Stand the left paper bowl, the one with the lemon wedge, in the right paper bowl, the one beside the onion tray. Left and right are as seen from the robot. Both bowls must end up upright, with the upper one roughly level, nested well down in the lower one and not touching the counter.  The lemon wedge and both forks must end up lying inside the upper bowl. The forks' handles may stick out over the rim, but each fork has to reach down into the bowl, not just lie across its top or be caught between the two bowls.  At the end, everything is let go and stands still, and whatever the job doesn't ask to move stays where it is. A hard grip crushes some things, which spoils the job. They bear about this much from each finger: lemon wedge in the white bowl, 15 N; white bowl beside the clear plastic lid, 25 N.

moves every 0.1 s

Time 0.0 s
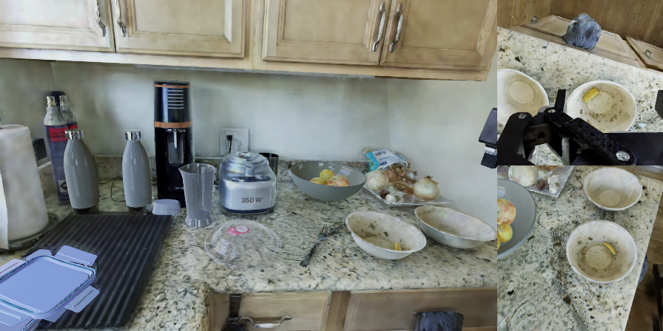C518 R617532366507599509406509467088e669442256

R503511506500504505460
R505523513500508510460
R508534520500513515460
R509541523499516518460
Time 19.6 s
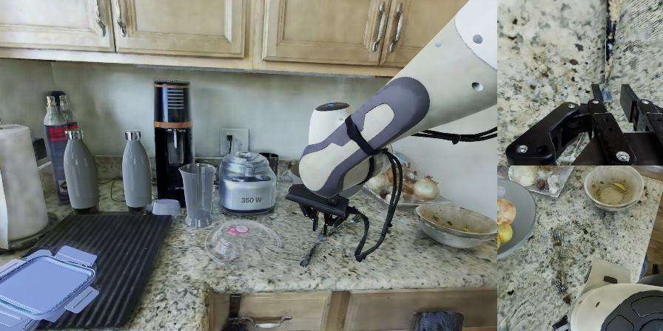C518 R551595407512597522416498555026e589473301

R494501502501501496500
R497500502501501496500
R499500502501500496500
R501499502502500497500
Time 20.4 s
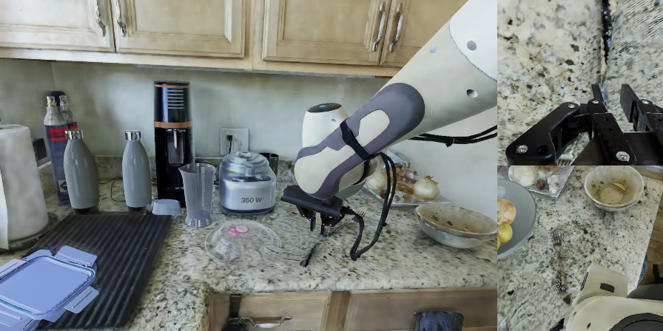C518 R550596408515596523417500555026e588475301

hold
hold
hold
hold
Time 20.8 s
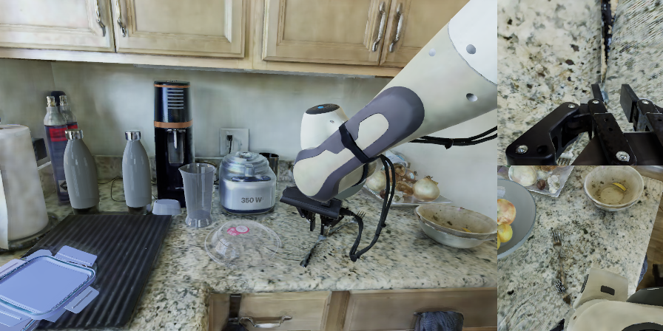C518 R550596408516596524417500555026e587476301

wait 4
R501511502
R503522505
R504532507
R503538510
R500535511
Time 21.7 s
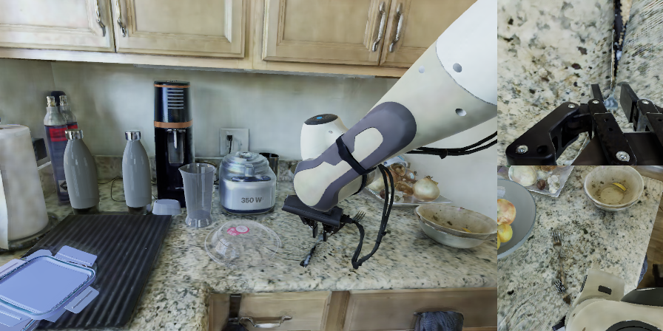C518 R553602409518596523417503556026e586479302

R497529511500499503500
R495521509500499503500
R493515507500498504500
R493511504500498504500
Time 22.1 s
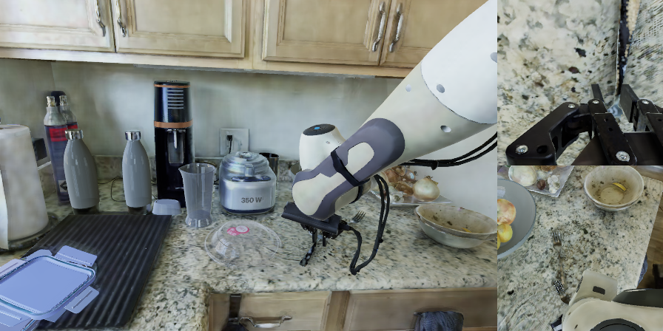C518 R554607411519595523417503556026e585482305

R494511502500498504500
R494511502500498504500
R494511502500498504500
R495511501500499504500
R495511501500499504500
R496511500500499503473
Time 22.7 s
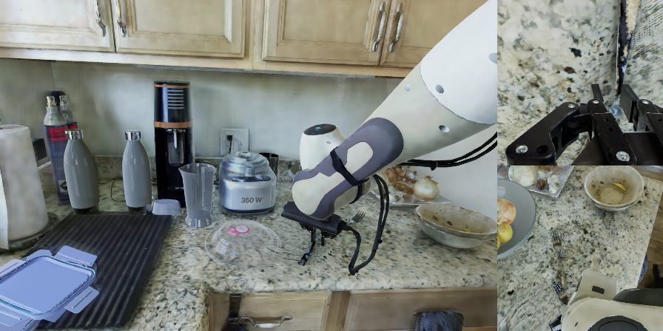C518 R553607411518596523417502556026e585483305

R497510500499499502473
R499506502500499501478
R500501502500499501488
R501501501500500500492
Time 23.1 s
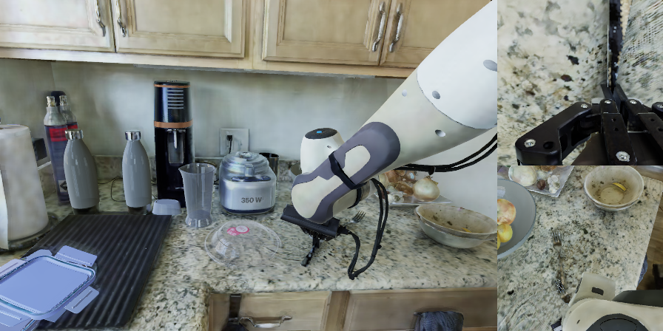C518 R552609411516596523416500555008e584484306

R501501501500500500492
R501501500500500500492
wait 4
R501490499
R501479499
R501469499
R500460499
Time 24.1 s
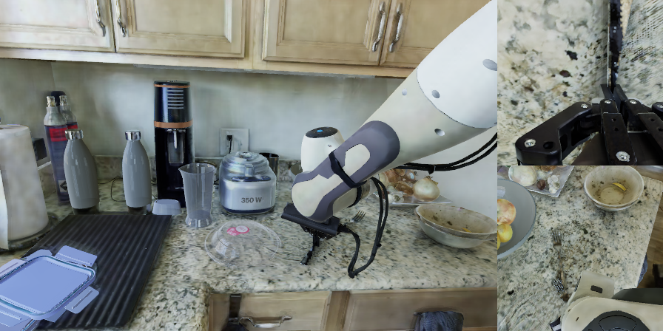C518 R552608413515596524416499555008e585483306

R500462497
R501469493
R503477490
R506482490498500498492
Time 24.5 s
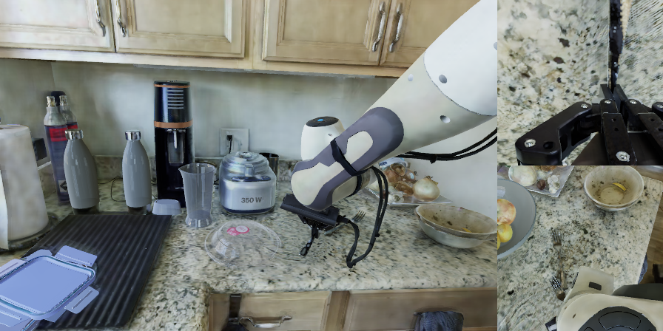C518 R551602413514596524416499554008e586481305

R505485491
R504490493
R502494496
R501498499e503495503
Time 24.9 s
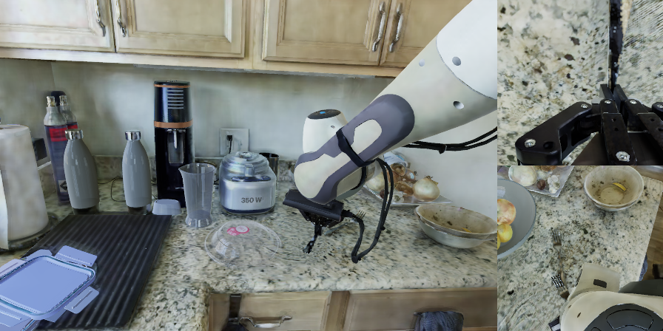C518 R552599411515596523416501554008e587477303

hold
R499502502
R497503502
R497503501
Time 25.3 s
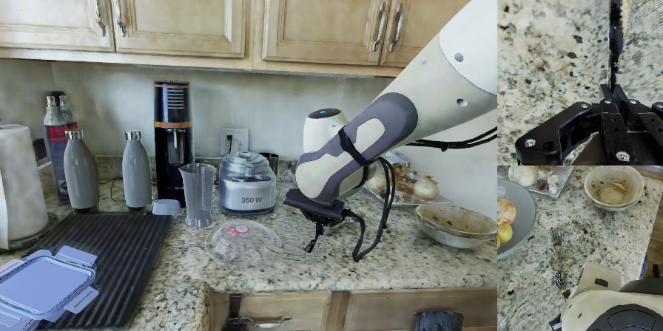C518 R553598411516596523416501555008e587477303

R497503502
R497502502
R497501503
R497500504
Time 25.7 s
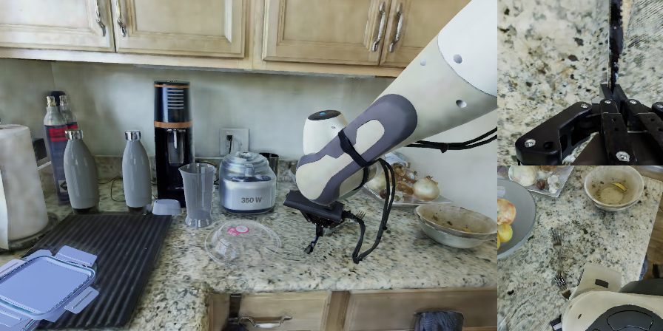C518 R553599411516596523417501555008e587477304

R497499503
R498499502
hold
hold
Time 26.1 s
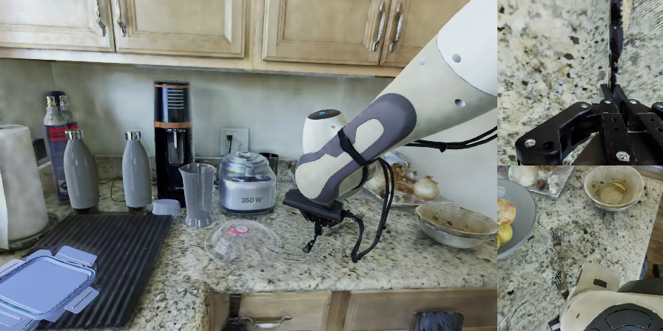C518 R552599411515596523416500555008e587477304

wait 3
R514494501
R528489503
R532487502
R541482501
R545479500
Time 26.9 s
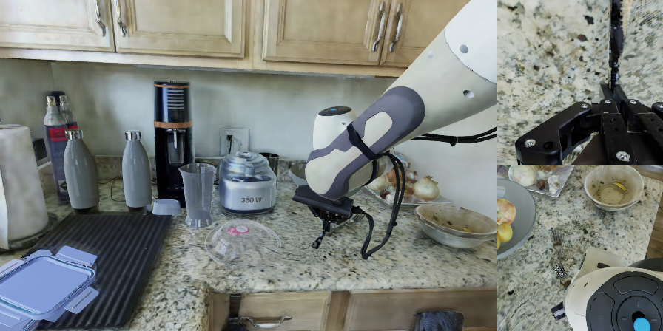C518 R558597413516596524417500556008e589474305

R543480498
R546479497
R547478496
R544479495
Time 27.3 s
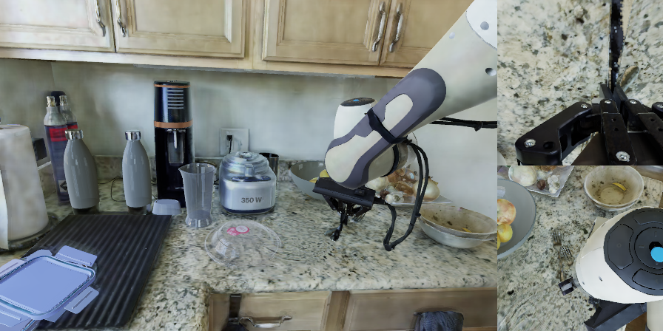C518 R572591415516596524417500556008e594467306

R544479495
R545479495
R544481495e525472499
R544483495499498501492e526473501
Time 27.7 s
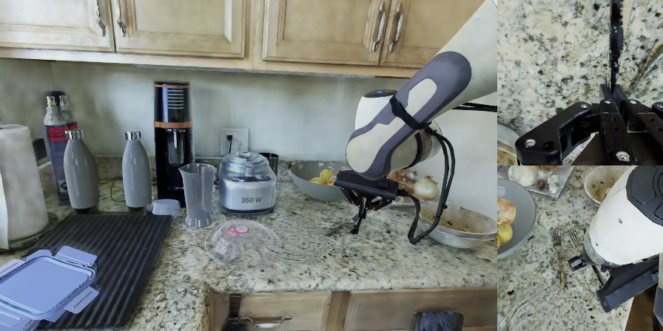C518 R584587416516596524417500556008e599460306

R542486495497498502492
R542489496495498503492
R545492499494498504492
R549493501493499505492
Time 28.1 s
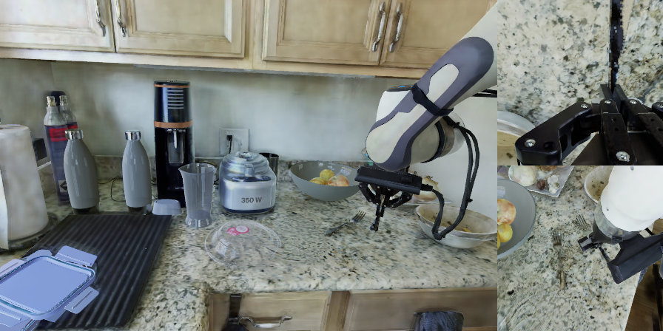C518 R594585415515597520417501556008e605455308

R542494501494499505492
R542495500494499506492
R541496498493498506492
R538497497493498506492
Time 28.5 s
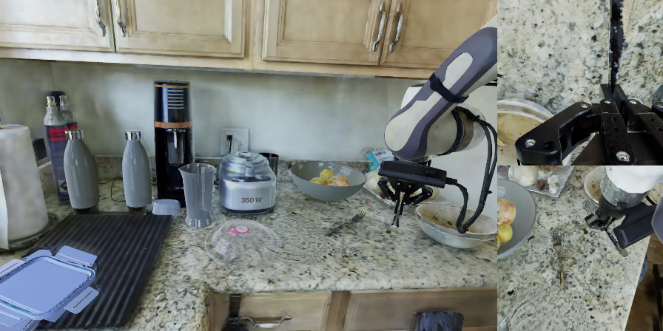C518 R610584418512598515417502555008e613451314

R540498497492499507492
R541499497492499507492
R537499496492500507492
R538499496492500507492e528491516
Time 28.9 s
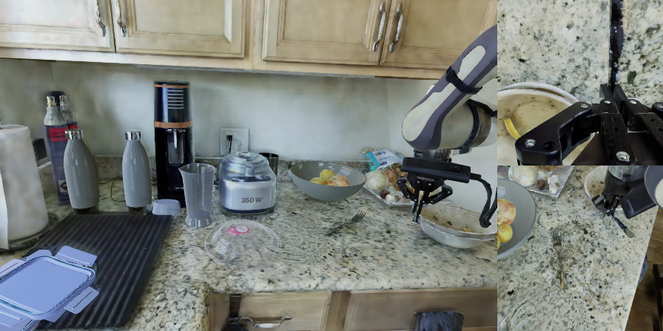C518 R623583419508599509417502555008e620448319

R539500496491500508492e527492516
R536500496492500507492
R539499498492499507492
R539498499492499508492
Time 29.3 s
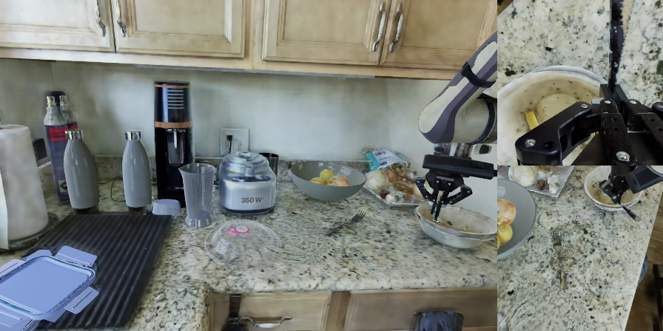C518 R636584418504600502417502555008e627447324

R533499500492500507492
R532500502493500507492
R531502503493500507492
R529510503493500507492
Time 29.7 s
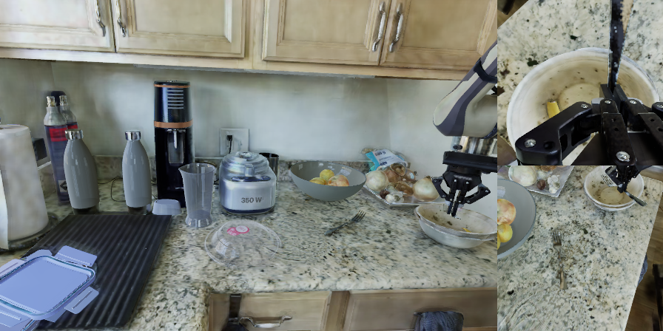C518 R647583418498600496416501555008e631447328

R528516503492500506492
R520516503494500504492
R515521504494500502492
R510524504495499502492
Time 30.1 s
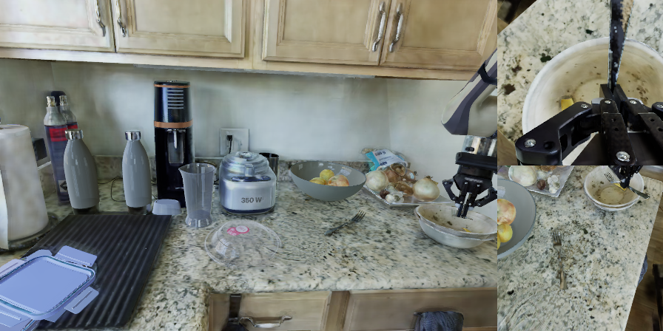C518 R654586418493599491417499555008e633449333

R508525504495499502492
R509524504496500502492
R508518504496500501492
R506516503497500501492
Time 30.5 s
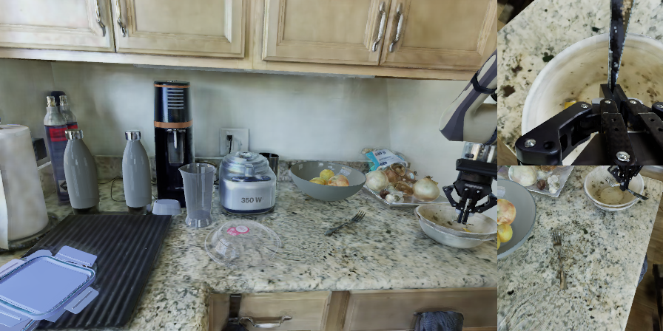C518 R656590419492599488416500555008e632452337

R504515503e495513514
R502515503
R503516502
R505517503498500501492
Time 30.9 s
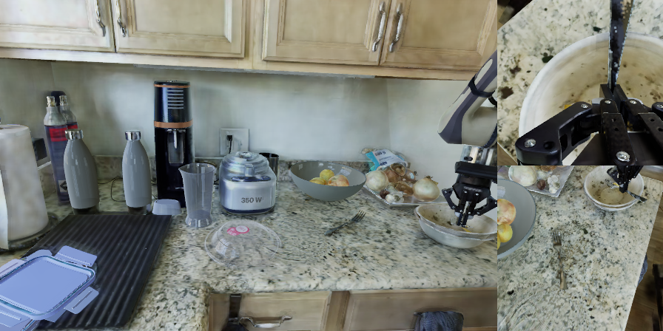C518 R656593419492599487416500554008e633453339

R505515503
R504513503
R503511503
R502509503
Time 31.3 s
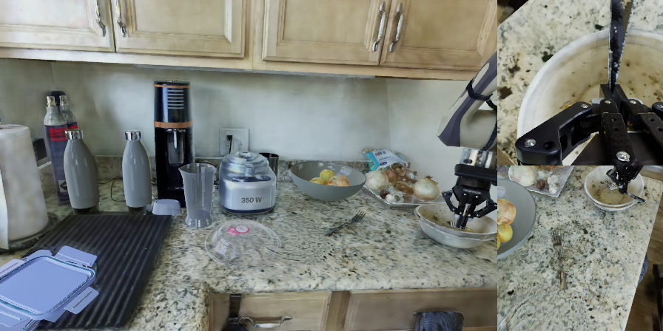C518 R657595419491599486416500554008e632455341

R502507502
R503505501
R502502500
R502499500500501500514
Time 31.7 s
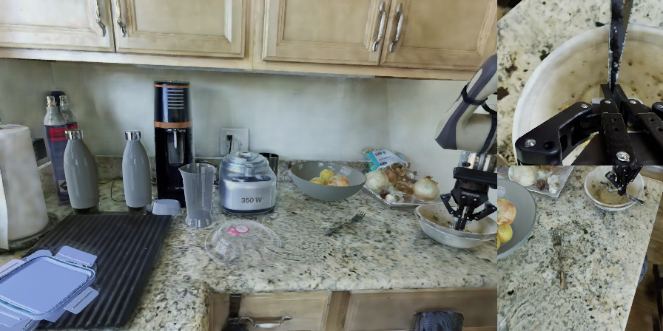C518 R657597420491599485416501554008e631457342

R501497500500501500512
R501496499500500500511
R500497498
R499498498
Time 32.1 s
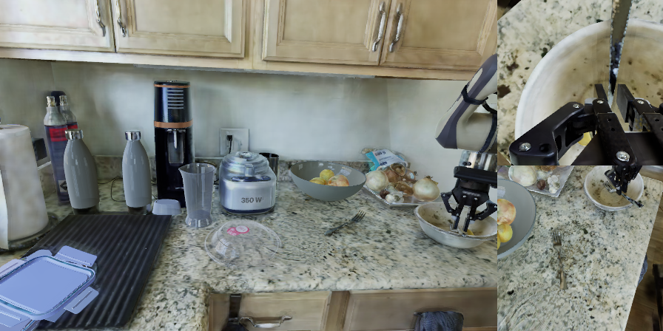C518 R658596420491599485416501555019e631457342

R498499498
R498499498
R499499498
R500499498
R500499497
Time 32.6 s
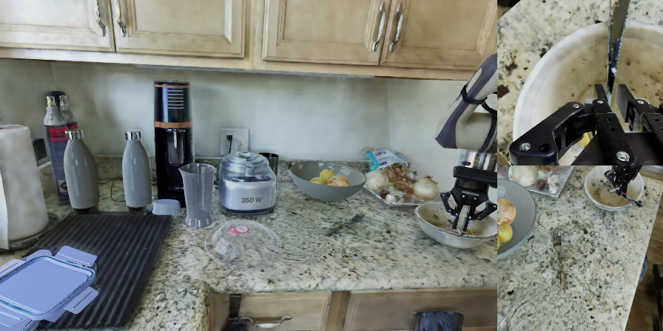C518 R657596420491599485416501554019e630457342

R500499497
R500499497
R500499498
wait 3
R499487501
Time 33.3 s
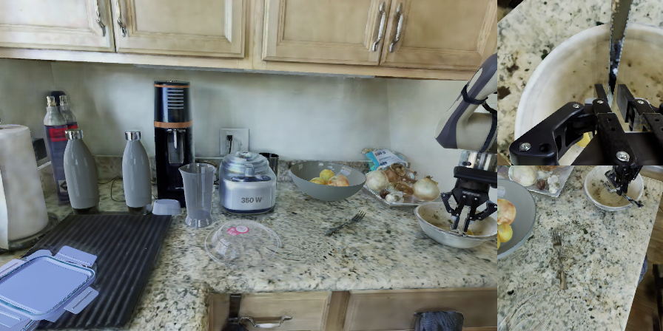C518 R657596420491599485416501554019e630456342

R499475503
R489470505502502499500
R478469506503504498500
R468477506504505497500
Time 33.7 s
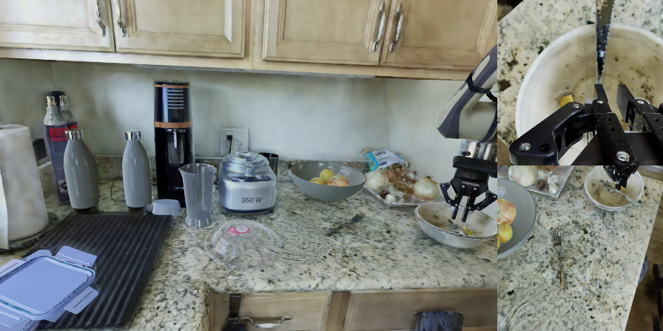C518 R656589421492599487416500555019e631453338

R464484504504505496500
R464493505504505495505
R467499508505505494505
R465504511507506493500
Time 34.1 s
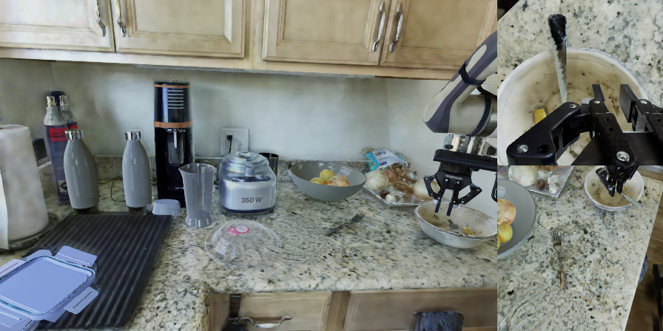C518 R642585422494599491419500558024e628451333

R463507512507506492500
R471507511506505493500
R470510513506505493500e482509498
R469512515507505492500e479512500
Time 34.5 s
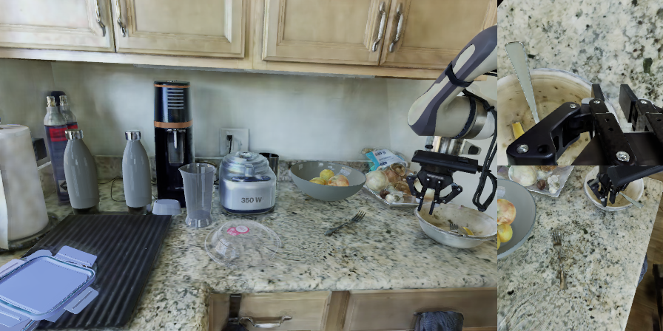C518 R630585424497600496422500562024e624451330

R471513516507505492500
R465514517507505492500
R461514519507506491500
R463514520507505492500
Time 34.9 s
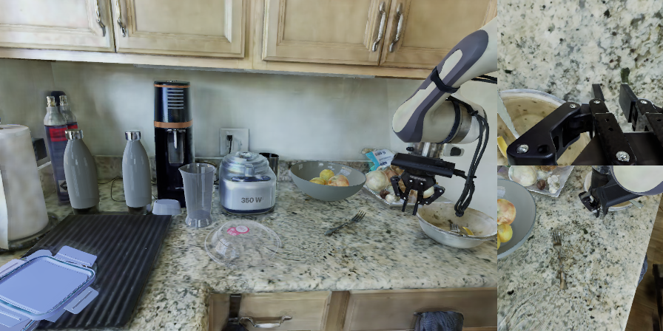C518 R619587425501600501425501566024e619453328

R461515522507505491500
R460516523508505491500
R464515522507505492500
R462516522508505492500
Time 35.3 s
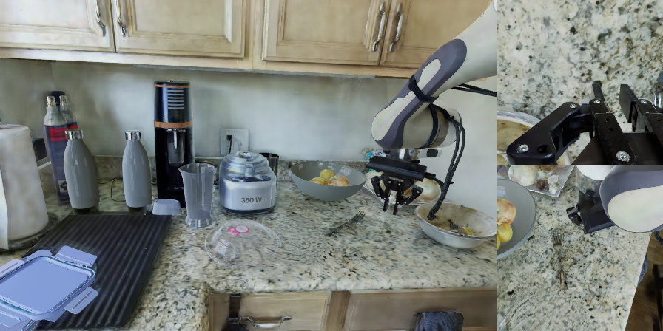C518 R607589427506600505428501569024e611458326

R460517523508505491500
R463516522508505492500
R462516522508504492500
R464516521507504492500
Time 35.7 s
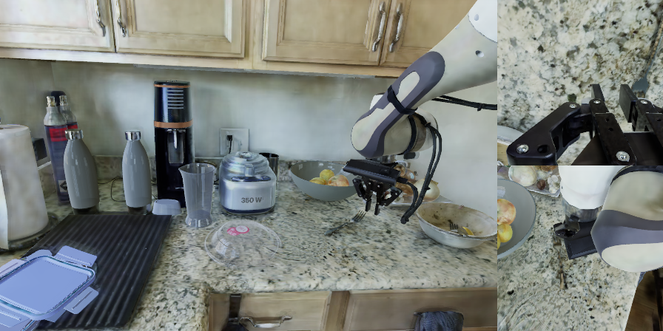C518 R595591430511599511431500572024e604463324

R468515520506504492500
R474514518505504493500
R479514515504503493500
R483512514503503494500
